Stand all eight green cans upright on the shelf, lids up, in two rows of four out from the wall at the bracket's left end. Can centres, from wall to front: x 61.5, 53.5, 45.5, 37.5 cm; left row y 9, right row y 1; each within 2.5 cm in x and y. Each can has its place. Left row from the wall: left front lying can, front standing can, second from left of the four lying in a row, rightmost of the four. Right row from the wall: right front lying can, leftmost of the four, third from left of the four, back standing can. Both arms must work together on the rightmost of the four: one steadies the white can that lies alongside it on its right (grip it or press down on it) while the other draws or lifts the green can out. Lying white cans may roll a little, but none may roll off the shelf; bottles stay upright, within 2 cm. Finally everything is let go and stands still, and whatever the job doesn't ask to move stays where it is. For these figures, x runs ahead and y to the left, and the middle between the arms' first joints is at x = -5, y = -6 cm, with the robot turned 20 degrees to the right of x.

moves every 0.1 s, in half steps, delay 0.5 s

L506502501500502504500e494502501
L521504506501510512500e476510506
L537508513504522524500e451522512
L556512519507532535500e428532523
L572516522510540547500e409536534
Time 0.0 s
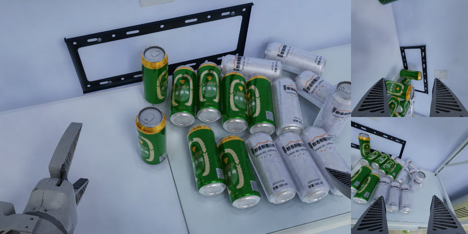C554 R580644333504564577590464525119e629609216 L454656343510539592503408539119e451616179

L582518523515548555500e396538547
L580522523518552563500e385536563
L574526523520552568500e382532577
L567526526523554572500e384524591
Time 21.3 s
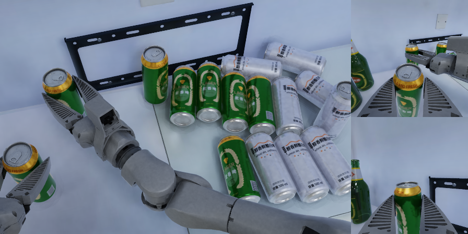C554 R431669393432504573573503568068e555646280 L425668345508540591600500491074e423613183

R487504513
R492504505
R498504502
R500508502
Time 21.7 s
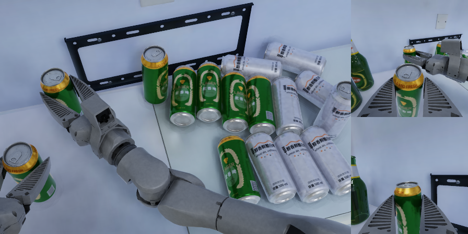C554 R428673396432504573573504568068e548644280 L425668345508540591600500491074e423613183

R500506500500500500514
R500504500498502500512
R500504498498502500512
R502508498
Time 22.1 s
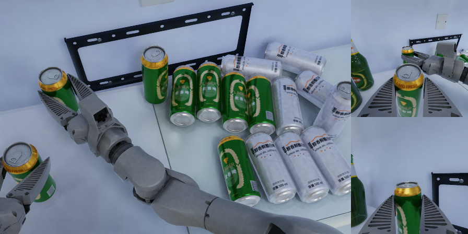C554 R427674398432503573573504568068e542642280 L425668345508540591600500491074e423613183

R502512500
R502514500
R502512500
R507500491
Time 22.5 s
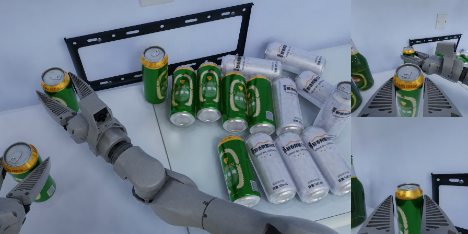C554 R426673398432502573573504568078e541642280 L425668345508540591600500491074e423613183

R515492485498500498500
R518490480498498496500
R520492478497498494500
R522492482496500496500
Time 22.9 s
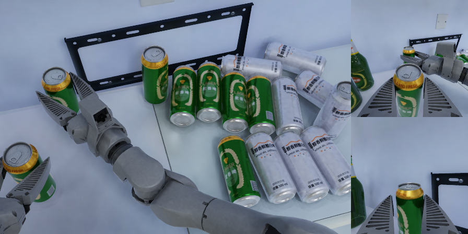C554 R427674398432502574574504567079e543643280 L425668345508540591600500491074e423613183

R521488484
R521488484498500496500
R520488482
R519486484498500498505
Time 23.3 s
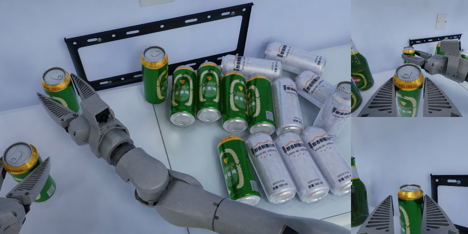C554 R429672395432505573573504568079e551645280 L425668345508540591600500491074e423613183

R517486484498500498505
R509492491
R504498498
hold
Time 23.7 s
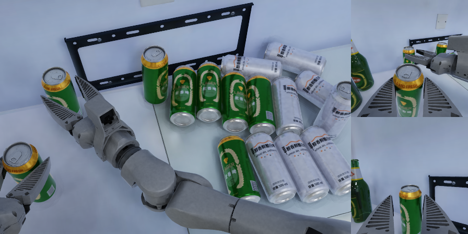C554 R433669391432507573574504568079e560646280 L425668345508540591600500491074e423613183

hold
hold
R502500502e507496507
R510492505500498498500e522488520
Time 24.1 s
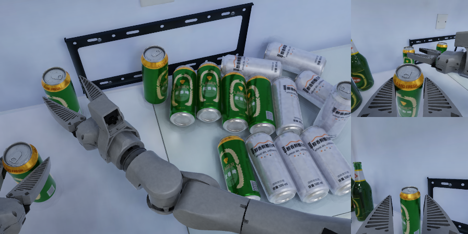C554 R435667389432508573574504568083e565646281 L425668345508540591600500491074e423613183

R523480512500494496500e546474540
R540474519499492492500e567456556
R558476523497492486500e584438567
R579480527493494485500e597418570
R601482527488496483500e606400567
R621482529486500481500e609386554
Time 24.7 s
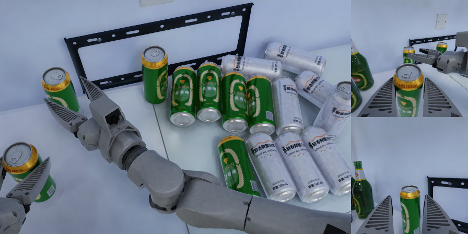C554 R437666389431510571572504569083e570643285 L425668345508540591600500491074e423613183

R635482528484506479500e606380539
R642480521482510482500e598380521
R640476512481512486500e591386504
R629474504481512490500e578398491
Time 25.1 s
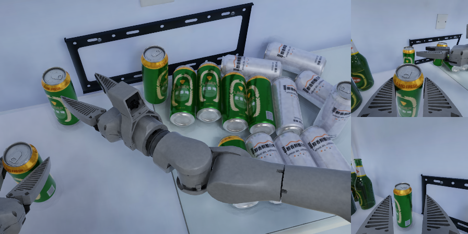C554 R450666390428523566568504573083e586629295 L425668345508540591600500491074e423613183

R606474498483512491500e561416485
R578474497490510495500e543438484
R548480498494508499500e527462488
R520486502e512484495
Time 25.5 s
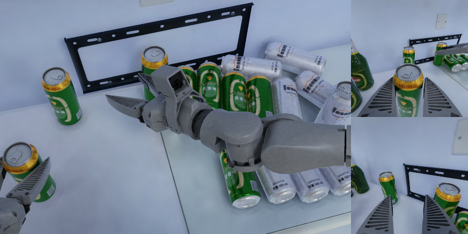C554 R476667391436542564572507569083e605609301 L425668345508540591600500491074e423613183

R505492506
R500498504
hold
hold
